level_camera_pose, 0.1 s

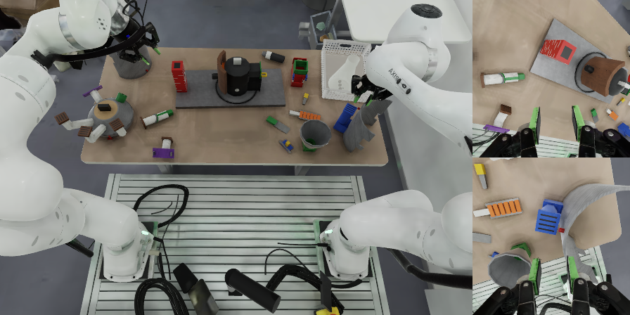R 441 787 587, -1 100 1, 95 1 -30, 32. L -263 708 696, 29 93 22, 78 -37 51, 40. Camera 1009, 2 91 43, 100 -2 0
R610697397499600501595501470032 L434677424529593522578463551040

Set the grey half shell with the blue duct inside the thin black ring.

R614701395500600501595501469032
